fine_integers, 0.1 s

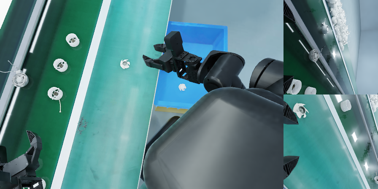R 367 -234 71, 81 5 -58, -1 -99 -10, 62. L 472 339 131, 93 -25 -28, -26 -96 -1, 94. Camera 159 31 766, 15 -16 -98, -72 -70 0
36722,-23427,7091,-27187,842,-13929,6165,47191,33932,13109,23781,-3286,17798,9440

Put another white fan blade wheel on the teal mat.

33158,-27034,5582,-27436,5247,-13832,6248,47191,33932,13109,23781,-3286,17798,9440
